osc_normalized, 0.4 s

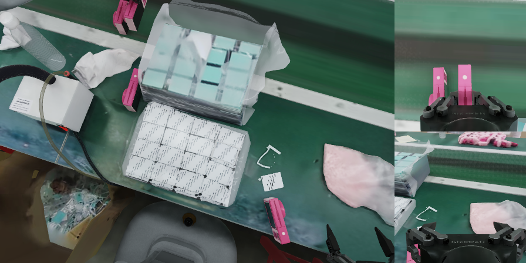R 302 -340 168, 78 21 -58, 25 -97 -1, 102. L 734 349 111, 40 3 -92, 7 -100 0, 24. Camera 276 2 755, 21 7 -98, 31 -95 -1

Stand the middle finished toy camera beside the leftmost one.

[0.000, 0.000, 0.000, 0.000, 0.000, 0.000, -1.00, 0.021, 0.004, -0.283, 0.000, 0.000, 0.000, 0.80]
